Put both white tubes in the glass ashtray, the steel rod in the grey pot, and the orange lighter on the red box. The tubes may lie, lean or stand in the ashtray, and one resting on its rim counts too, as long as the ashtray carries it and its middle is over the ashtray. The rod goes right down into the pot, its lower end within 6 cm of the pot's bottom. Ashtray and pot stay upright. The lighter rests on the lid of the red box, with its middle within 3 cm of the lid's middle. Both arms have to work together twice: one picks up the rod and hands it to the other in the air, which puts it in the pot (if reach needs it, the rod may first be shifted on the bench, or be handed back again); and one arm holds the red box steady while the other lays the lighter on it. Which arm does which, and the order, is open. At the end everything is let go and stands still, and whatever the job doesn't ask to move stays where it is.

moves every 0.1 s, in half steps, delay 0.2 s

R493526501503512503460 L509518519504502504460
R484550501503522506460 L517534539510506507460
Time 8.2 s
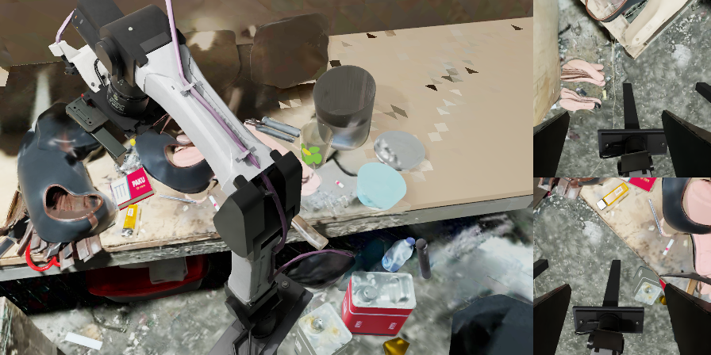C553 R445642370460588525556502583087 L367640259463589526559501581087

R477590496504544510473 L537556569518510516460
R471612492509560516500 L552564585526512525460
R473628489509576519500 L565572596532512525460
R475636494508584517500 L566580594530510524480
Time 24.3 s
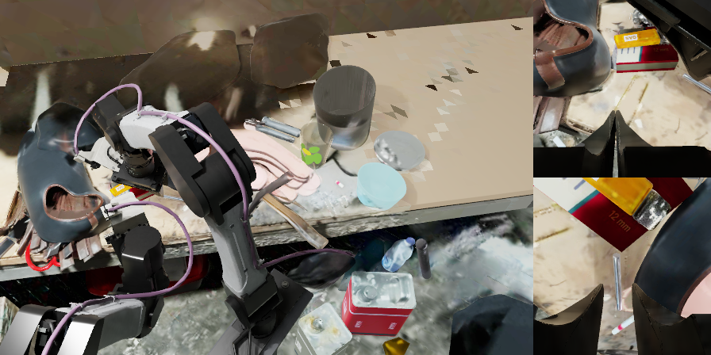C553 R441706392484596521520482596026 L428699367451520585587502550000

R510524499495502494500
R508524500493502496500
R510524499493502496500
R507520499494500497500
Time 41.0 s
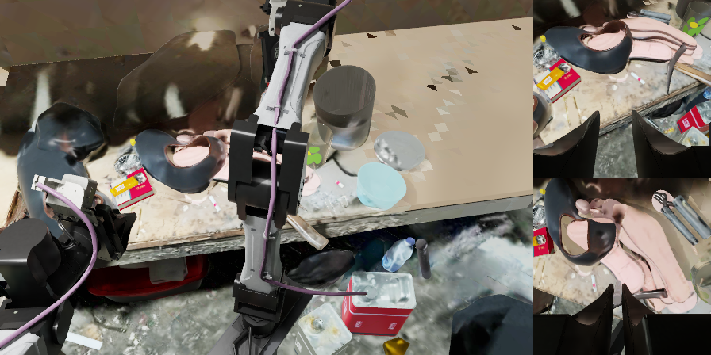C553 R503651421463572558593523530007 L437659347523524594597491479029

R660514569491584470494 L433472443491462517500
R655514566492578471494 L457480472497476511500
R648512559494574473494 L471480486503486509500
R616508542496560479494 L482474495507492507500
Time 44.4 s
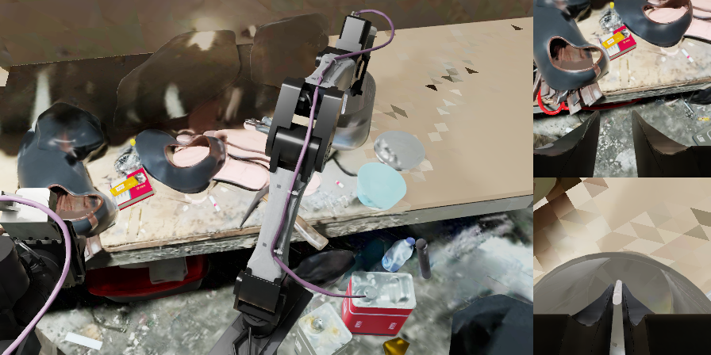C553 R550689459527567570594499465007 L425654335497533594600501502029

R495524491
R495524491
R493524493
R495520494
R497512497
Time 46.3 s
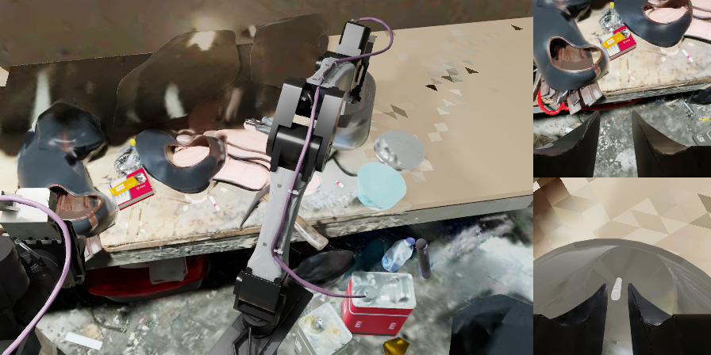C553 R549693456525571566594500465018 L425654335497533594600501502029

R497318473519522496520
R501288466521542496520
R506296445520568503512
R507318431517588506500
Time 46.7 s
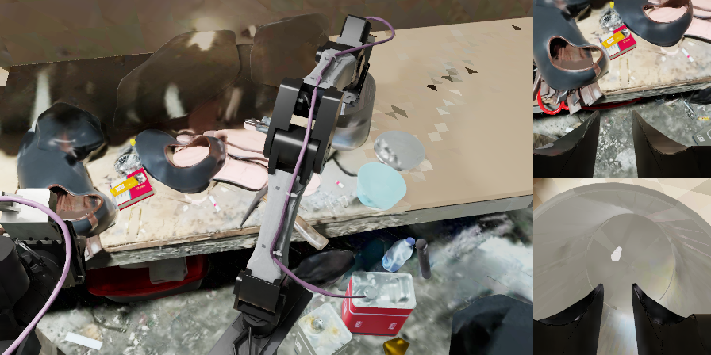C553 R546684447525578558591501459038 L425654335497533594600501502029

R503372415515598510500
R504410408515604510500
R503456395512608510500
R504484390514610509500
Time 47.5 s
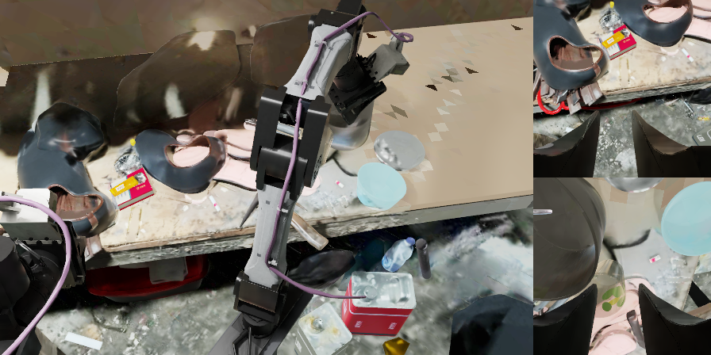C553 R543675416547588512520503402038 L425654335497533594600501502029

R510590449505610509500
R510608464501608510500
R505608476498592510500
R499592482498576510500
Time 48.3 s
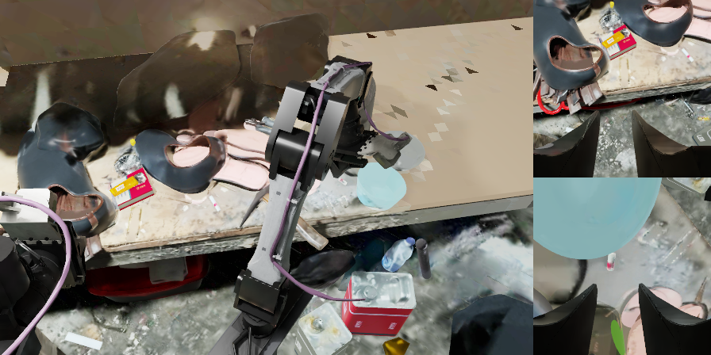C553 R544702405529593476441498419038 L425654335497533594600501502029

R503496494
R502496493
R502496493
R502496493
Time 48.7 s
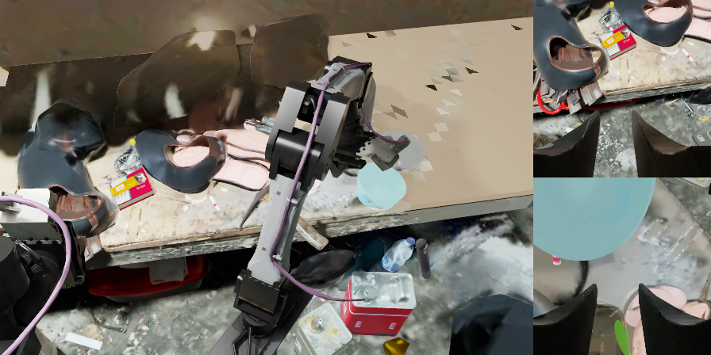C553 R544703405529593476439499421038 L425654335497533594600501502029

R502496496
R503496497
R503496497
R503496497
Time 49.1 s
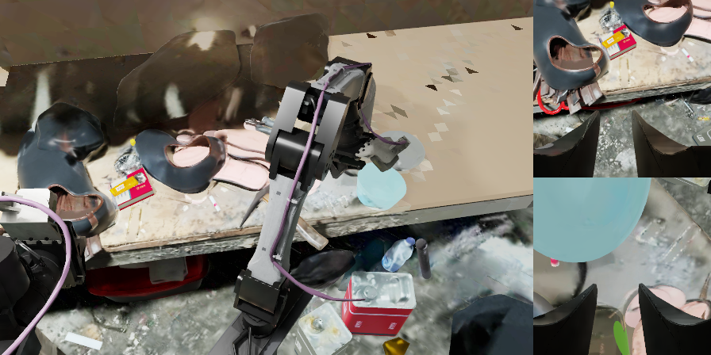C553 R544703404529593475438498421038 L425654335497533594600501502029

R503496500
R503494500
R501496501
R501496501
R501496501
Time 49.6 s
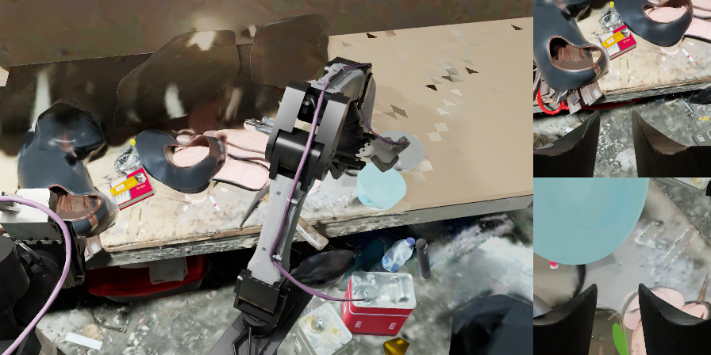C553 R544703404529592475438498421038 L425654335497533594600501502029

R501496501
R500496503
R500496503
R500496503
R500496503
R500496503
R500496503
R500496503
R505470506503504500494
R510446510503510500494
R529424528509518497500
R544422547513524496500
R559466557513528499500
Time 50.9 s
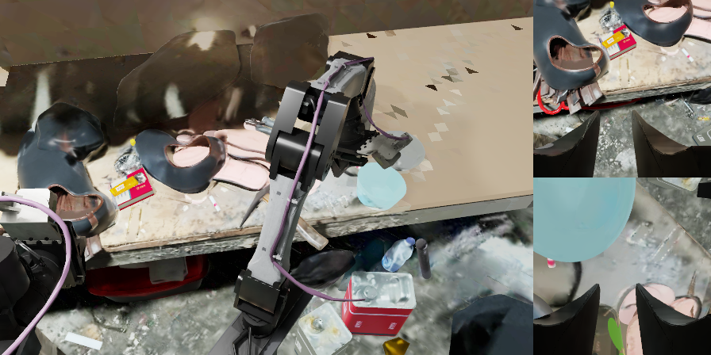C553 R545695403528592473436497423033 L425654335497533594600501502029

R564518563508528503500
R553560551501526507500
R538576541500522508500
R517558527501514507500
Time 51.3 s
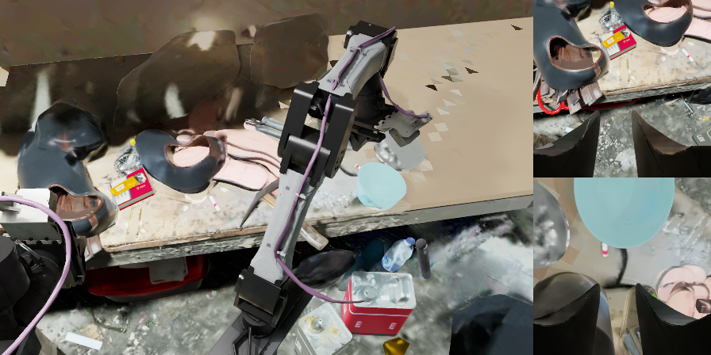C553 R556688411528593475427504432033 L425654335497533594600501502029

R506536519503510506500
R502522517503506503500
R501520516503504503500
R501522516
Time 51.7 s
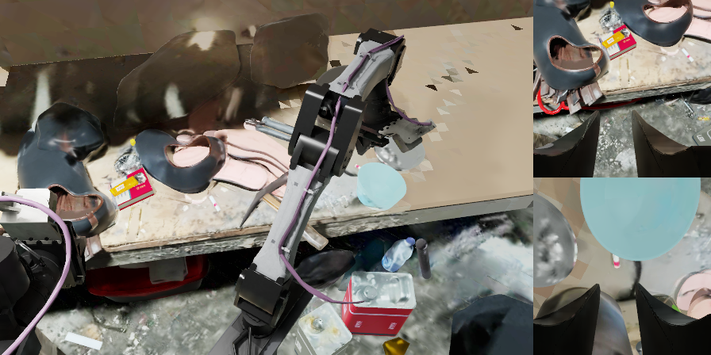C553 R557693412525593473423502436033 L425654335497533594600501502029

R501522516
R501522513
R500518508
R498508504
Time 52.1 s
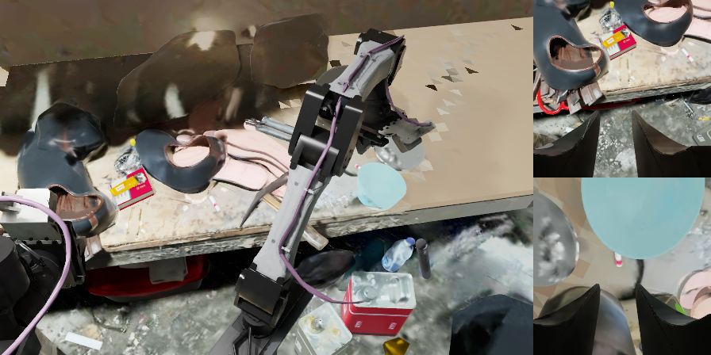C553 R558695414524593473423502437033 L425654335497533594600501502029

hold
hold
hold
hold
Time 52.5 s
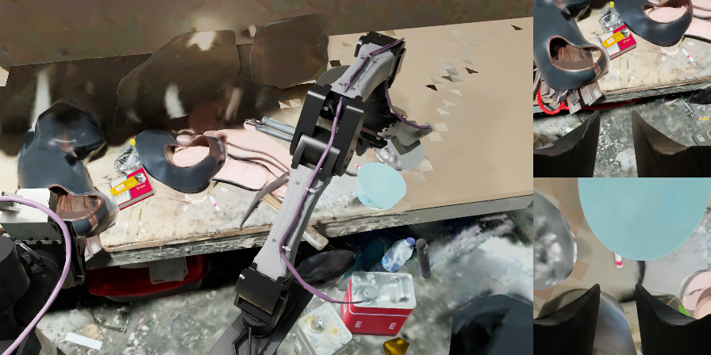C553 R557696414523594473422501437033 L425654335497533594600501502029

hold
R500516503501502504500
R498532507501506507500
R497546506501506510500
R494556503500508511500
R492554494495506510500
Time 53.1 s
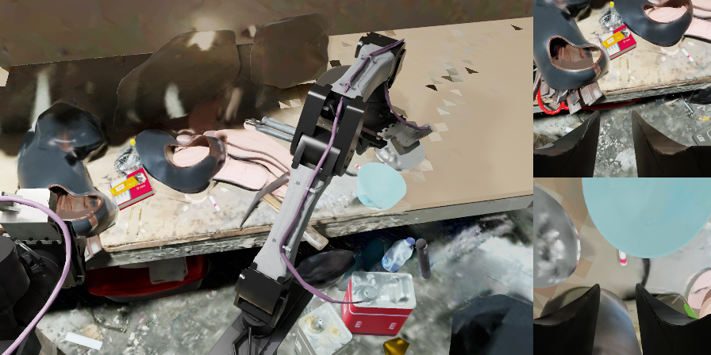C553 R558698416522595476421502438033 L425654335497533594600501502029

R488556487493504510500
R486556485491502508500
R485556484490500507500
R486542483491500505500
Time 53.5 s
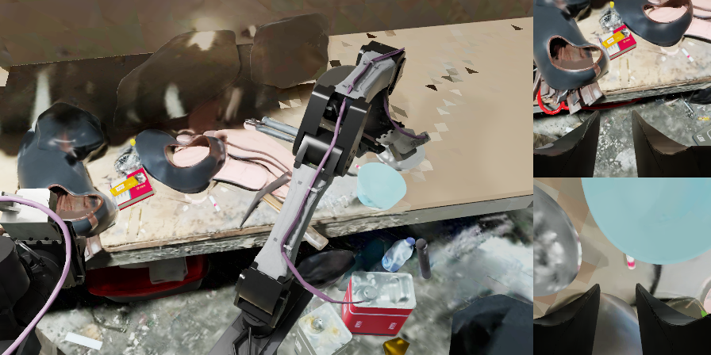C553 R558703418520595477420502440033 L425654335497533594600501502029

R488532481491500505500
R488522481491500505500
R489518483493500504500
R489518483493500504500
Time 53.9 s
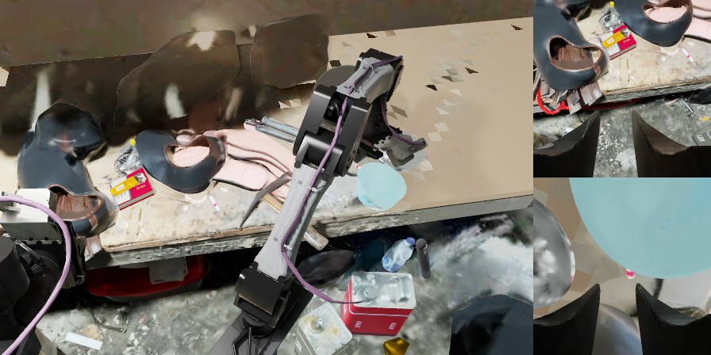C553 R558707418519595477420501440033 L425654335497533594600501502029

R489518483493500504500
R493510487496500504500
R496506493
R497502497
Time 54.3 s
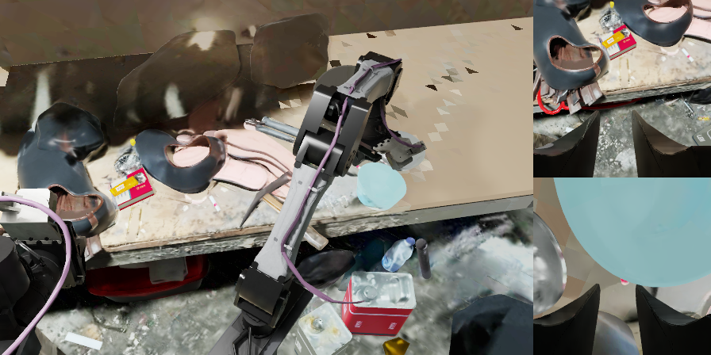C553 R557709416518595474420499440033 L425654335497533594600501502029

hold
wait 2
R499506499
R500512500
R500516500
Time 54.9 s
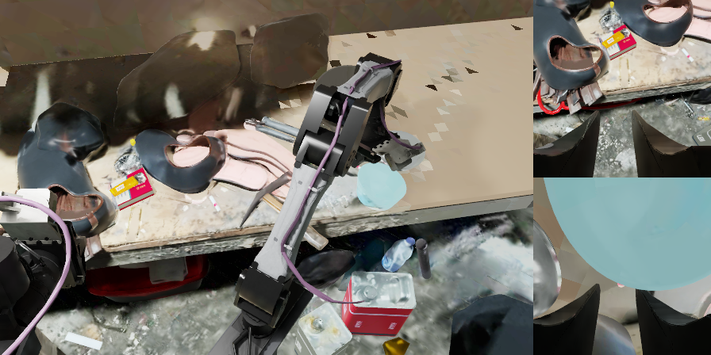C553 R557710416517595474420498440033 L425654335497533594600501502029

R501518501
R499514499
R497508494
R496506496
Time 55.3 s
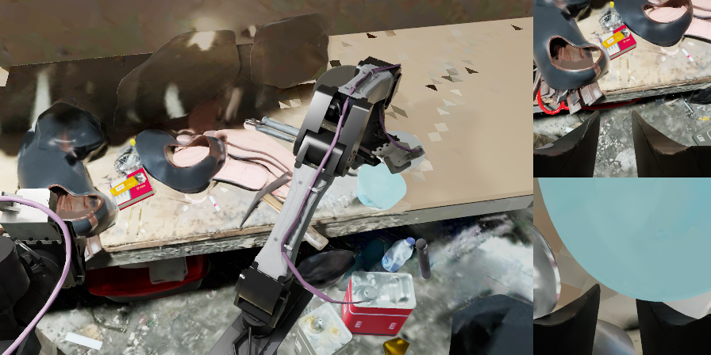C553 R557712416517595475419499441033 L425654335497533594600501502029

R497504497
R497504497
R497504497
R497504497
R497504497
R497504497497500500467
R497504497497500500467
R496504498497500500485
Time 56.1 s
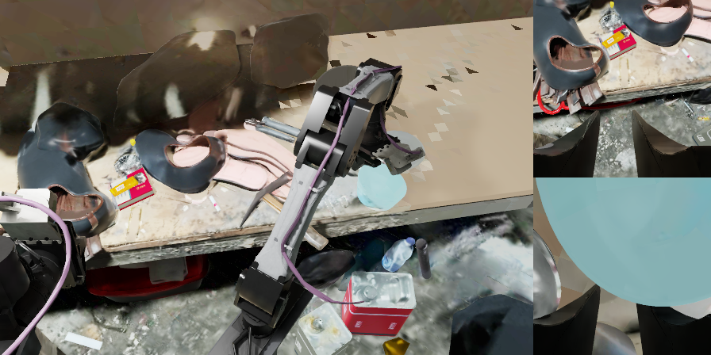C553 R558712416517595475419499441015 L425654335497533594600501502029

R497504500497500500493
R499504499497500500493
R499504499497500500493
R500476497
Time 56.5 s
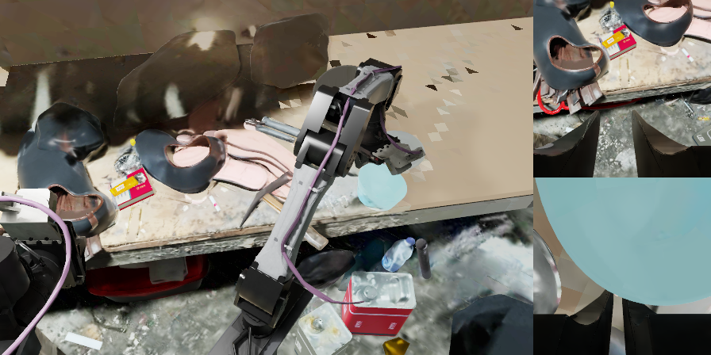C553 R558712416517595475419499441008 L425654335497533594600501502029

R502450493
R514424500503492497493
R529404514509482492493
R549398526512454489493
R561404527510430488493
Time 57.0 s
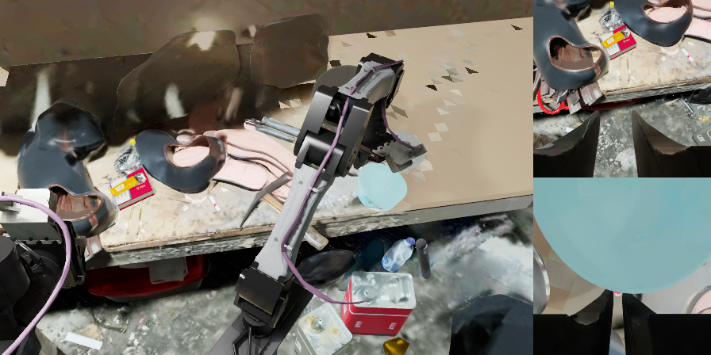C553 R556706413515594470421493439008 L425654335497533594600501502029

R570422528506408486493
R574438521499398487493
R584456523498392486493
R591468527498388486493
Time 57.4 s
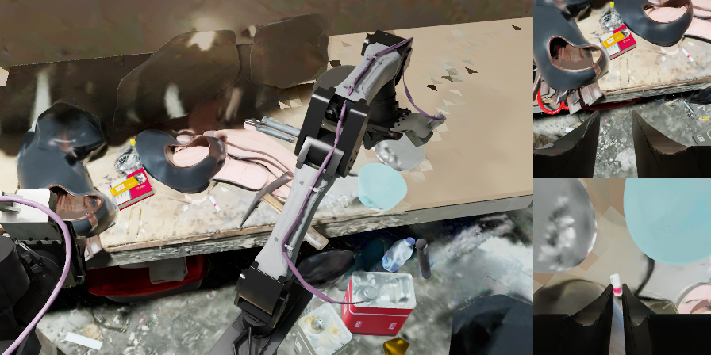C553 R563695419527595483449499414008 L425654335497533594600501502029

R586486524496386484493
R579502522496386484493
R563522515492388488493
R548534507490390493493
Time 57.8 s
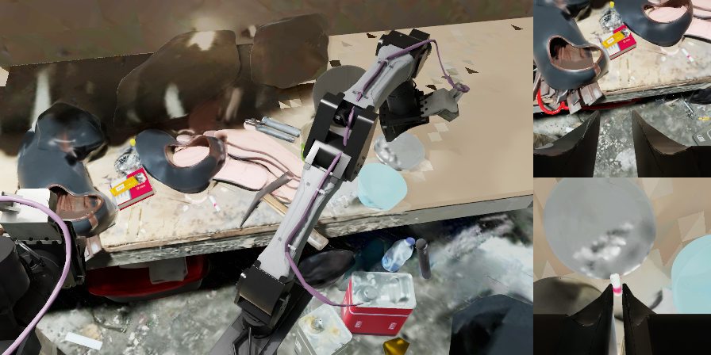C553 R575695424538592500493503400008 L425654335497533594600501502029

R541530508496410493493
R532532505497430494493
R525526506500456497493
R522526509503472497493
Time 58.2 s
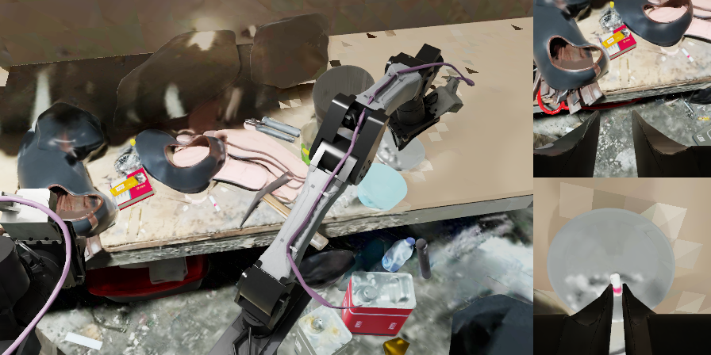C553 R582706426537592516544498410008 L425654335497533594600501502029

R518516508504484499493
R513508502504492502493
R513494502506496500493
R514490503507496499493
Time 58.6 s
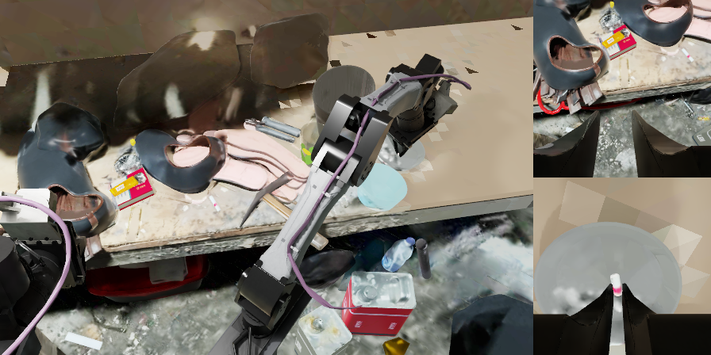C553 R583711427535592519553497415008 L425654335497533594600501502029

R514490503507498499493
R514490503507498499493
R513490502507498499493
R513490502507498499493
